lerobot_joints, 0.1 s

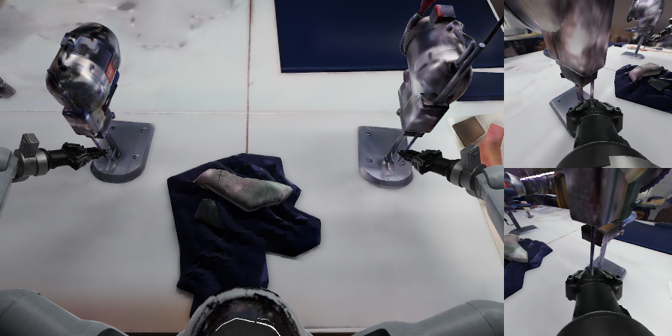R joints -124 -25 47 66 95 8 -44, 605 -498 152, 68 47 -56, 57 -82 1, 9. L joints 143 26 -66 -51 -89 -11 61, 615 451 132, 52 -64 -57, -78 -63 0, 9. Camera 5 0 1101, 49 -2 -87, -1 -100 2
{"right_j1.pos": -123.8, "right_j2.pos": -25.0, "right_j3.pos": 47.0, "right_j4.pos": 65.7, "right_j5.pos": 95.4, "right_j6.pos": 8.5, "right_j7.pos": -44.2, "right_grip.pos": 9, "left_j1.pos": 143.2, "left_j2.pos": 25.8, "left_j3.pos": -66.0, "left_j4.pos": -51.5, "left_j5.pos": -88.6, "left_j6.pos": -11.2, "left_j7.pos": 60.8, "left_grip.pos": 9}

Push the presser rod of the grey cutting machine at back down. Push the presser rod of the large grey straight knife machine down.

{"right_j1.pos": -129.2, "right_j2.pos": -26.2, "right_j3.pos": 47.9, "right_j4.pos": 64.1, "right_j5.pos": 96.9, "right_j6.pos": 11.4, "right_j7.pos": -43.6, "right_grip.pos": 0, "left_j1.pos": 146.9, "left_j2.pos": 26.9, "left_j3.pos": -66.3, "left_j4.pos": -49.9, "left_j5.pos": -90.0, "left_j6.pos": -13.3, "left_j7.pos": 60.3, "left_grip.pos": 0}
